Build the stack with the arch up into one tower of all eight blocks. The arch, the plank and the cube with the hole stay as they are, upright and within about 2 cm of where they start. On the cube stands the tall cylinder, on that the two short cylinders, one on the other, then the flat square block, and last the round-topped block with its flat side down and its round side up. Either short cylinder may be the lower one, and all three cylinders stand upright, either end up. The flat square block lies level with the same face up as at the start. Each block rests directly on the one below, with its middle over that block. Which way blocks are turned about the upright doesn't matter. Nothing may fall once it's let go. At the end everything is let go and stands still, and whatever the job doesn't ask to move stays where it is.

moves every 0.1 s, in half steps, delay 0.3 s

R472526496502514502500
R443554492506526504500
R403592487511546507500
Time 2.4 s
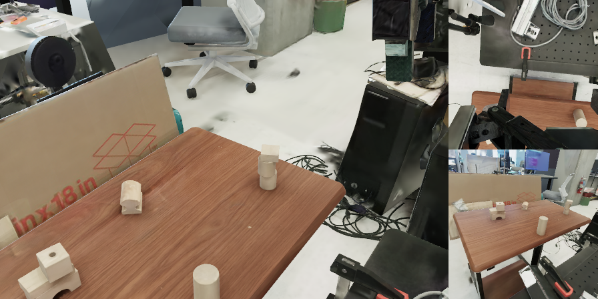C534 R542548349519598495449506414088e611461268

R376618480511558509500
R362634477511570511500
R356640478511578513500
R356640480509582513500
R356640480507582516500
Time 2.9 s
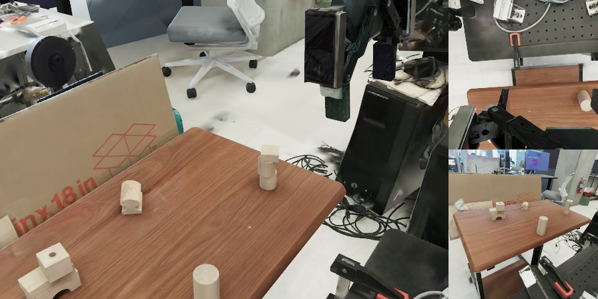C534 R529560347514599497431508428088e605459272

R362640481505576514500
R369642483503570514500
R399628489499554510500
R426616497498538506500
R454576505498522502500
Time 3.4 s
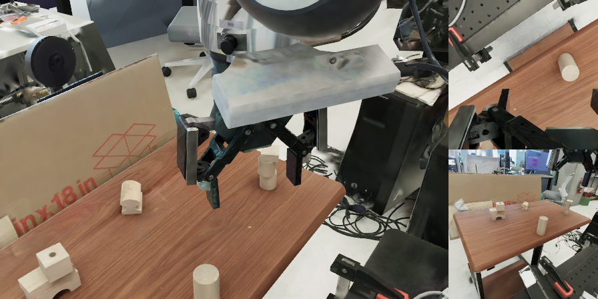C534 R504585343504600501405504469088e585457285

R472540508500512502500
R480512507502506502500
R486496507
R490492507
R494492504
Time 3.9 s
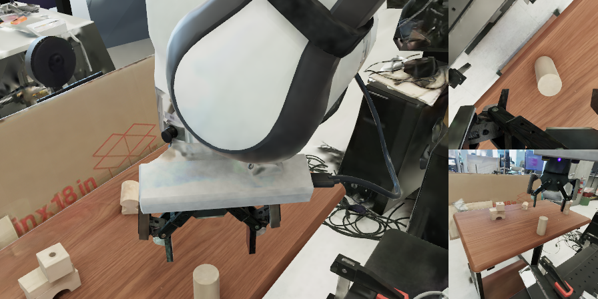C534 R493603341501600498401500487088e570461298

R496494502
hold
hold
hold
hold
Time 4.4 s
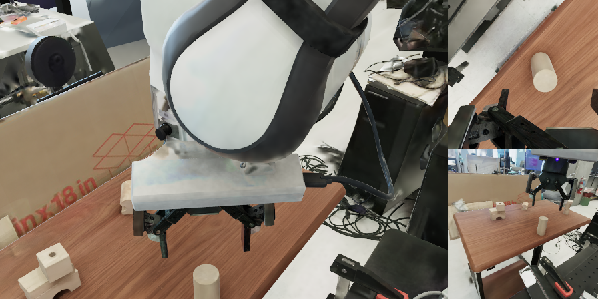C534 R492603342500600500401500489088e569461298

hold
R502520498500500500476
R502540494500500500476
R503562492500500500479
R503580490498502498489
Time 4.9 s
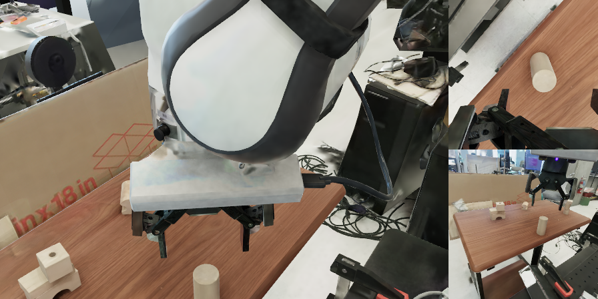C534 R492603342500600500401500489087e569461299

R503578492
R502570496
R500548502
R500530504
R498516506
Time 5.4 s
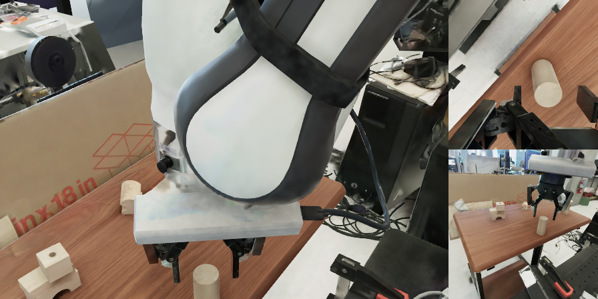C534 R492611341500600500401500489064e565463302

R496510506
R496510506500500500460
R498512506500500500460
R500512506500500500460
R500512504500500500460
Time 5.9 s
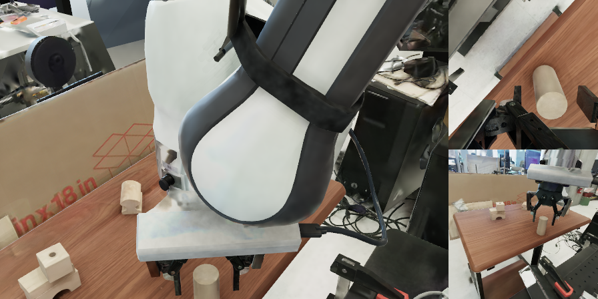C534 R492615340500600500401500489062e562465305

R500508502500500500460
R498504500500500500469
R498486500500500500469
R496468500500500500469
R476432504
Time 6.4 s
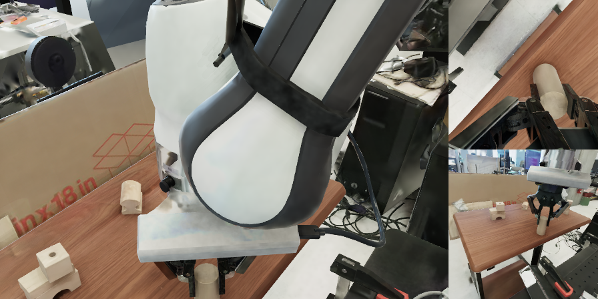C534 R492616341500600500401500490031e561465305

R458400503
R442384502
R434380499
R424398497
R416418498
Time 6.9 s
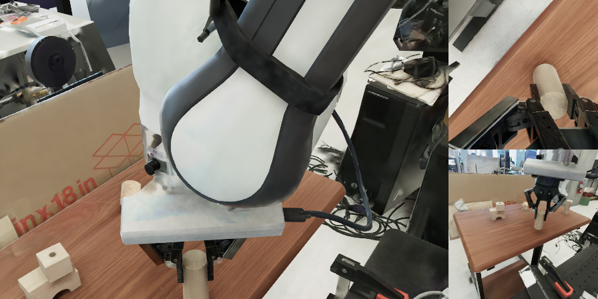C534 R487610343499600501401500489031e562465304

R400442499
R384462502494502498490
R368484507494502498490
R358498512494502498490
R375510513
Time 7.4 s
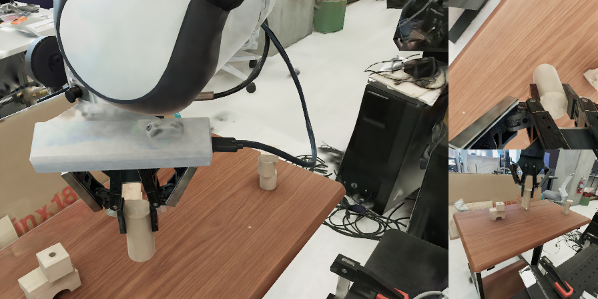C534 R471594346498600503401499489031e562464302

R393514513
R426518509
R452516507
R476508502
R490496499
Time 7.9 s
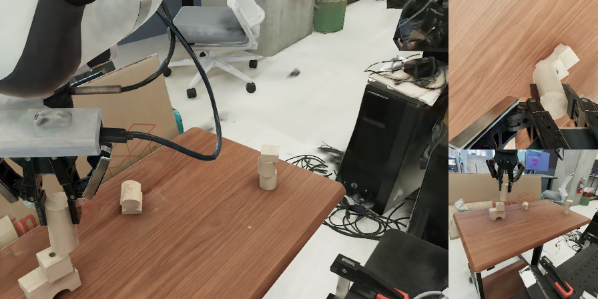C534 R449594348497600502401497490031e549473308

R500488496
R504484496
R506486494
R506486494
R504488494
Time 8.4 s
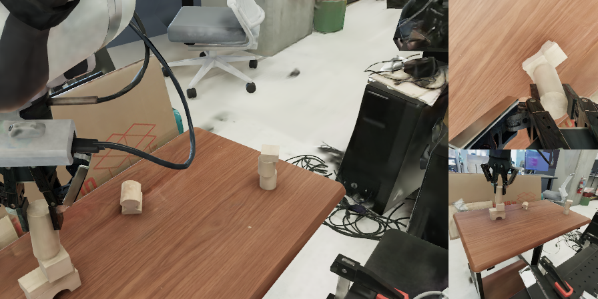C534 R444597350497600501401497490031e544477311

R504490494
R504492494
R504494496
R504496496
R504496498
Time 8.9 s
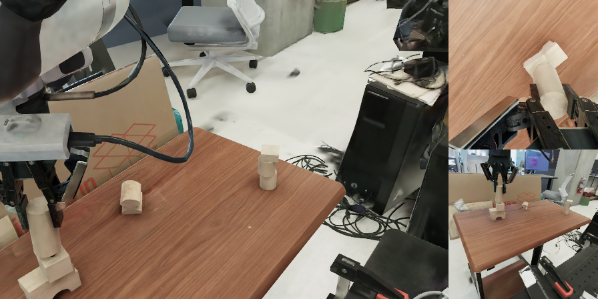C534 R444596349499600501401499490031e544477311

R504496498
R504496498
R504498498
R504498498
R504500498
R504502500
R504502500
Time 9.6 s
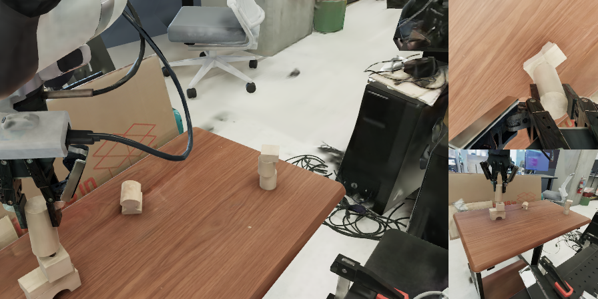C534 R444595349499600501401499490031e544477310

hold
hold
hold
hold
hold
hold
